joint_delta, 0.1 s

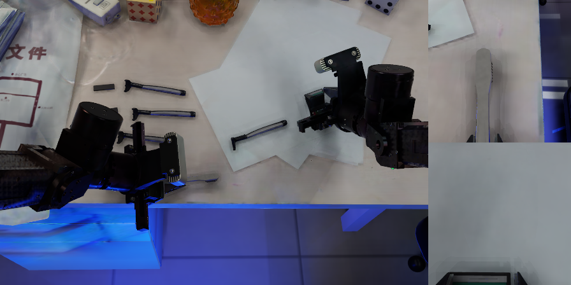R joints 2 103 43 21 -16 -13, 431 -232 19, 71 32 -63, 40 -92 -2, 37. L joints -31 100 39 12 35 45, 268 22 11, 15 -76 -63, -99 -9 -12, 10. Camera -1 -1 697, 44 -5 -89, -1 -100 5

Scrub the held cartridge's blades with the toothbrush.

R501511494511522499463 L502502500512496502490
